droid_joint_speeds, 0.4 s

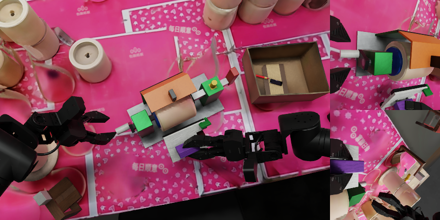R joints -49 -74 99 -112 5 -26 1, 286 -67 148, 21 89 -41, 75 12 65, 24. L joints -67 69 -80 -111 45 37 -45, 413 164 168, 5 -58 -82, -97 -21 9, 50. Camera 213 28 1021, 24 -6 -97, -25 -97 0

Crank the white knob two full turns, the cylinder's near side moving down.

[-0.01, 0.03, 0.04, 0.00, -0.45, 0.09, 0.37, 1.00, 0.00, 0.00, 0.00, 0.00, 0.00, 0.00, 0.00, 0.54]
